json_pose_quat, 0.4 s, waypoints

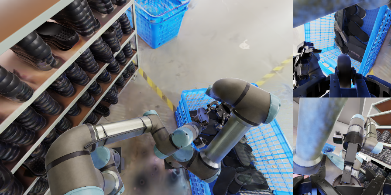R 133 -393 650, -52 86 0, 80 49 35, 88. L 125 -344 611, 36 -54 -76, -18 75 -63, 29. Camera -117 -40 1452, 47 -2 -88, -8 -100 -2
{"right": {"position": [0.133, -0.393, 0.650], "rotation": [0.545, -0.234, -0.668, -0.449], "gripper": 0.088}, "left": {"position": [0.125, -0.344, 0.611], "rotation": [0.145, -0.149, 0.925, -0.317], "gripper": 0.029}}

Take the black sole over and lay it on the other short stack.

{"left": {"position": [0.134, -0.337, 0.618], "rotation": [0.149, -0.172, 0.923, -0.310], "gripper": 0.019}}
